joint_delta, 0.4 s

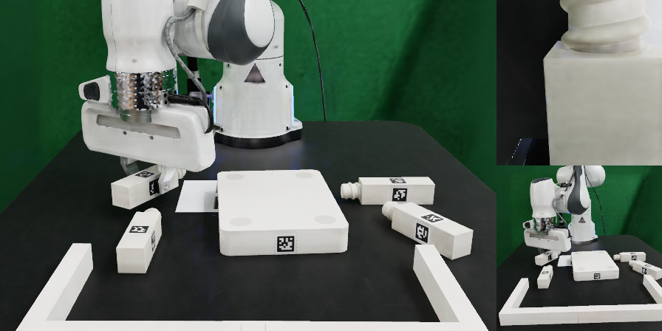R joints -19 19 -3 -157 18 176 40, 334 -167 38, 0 1 -100, 59 81 0, 30. Camera 1109 -85 315, -95 6 -31, 7 100 0

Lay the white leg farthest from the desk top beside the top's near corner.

R471545529516511532488470
